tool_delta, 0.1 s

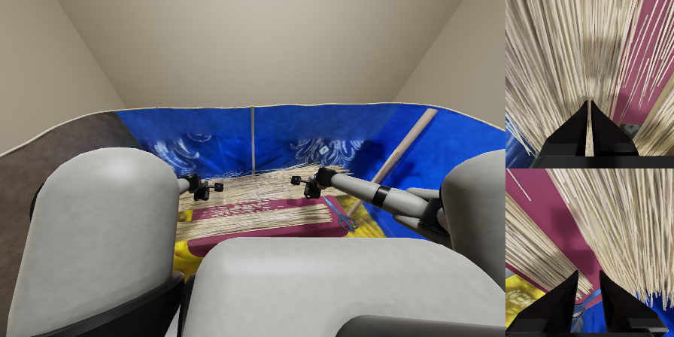R 294 629 416, 3 99 14, 39 -14 91, 34. L -258 674 418, -1 100 4, 18 4 -98, 5. Base. Camera 697, 0 72 69, 100 0 0

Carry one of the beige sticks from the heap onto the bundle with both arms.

R528500500499503489500 L500500500500500500499 B500500500
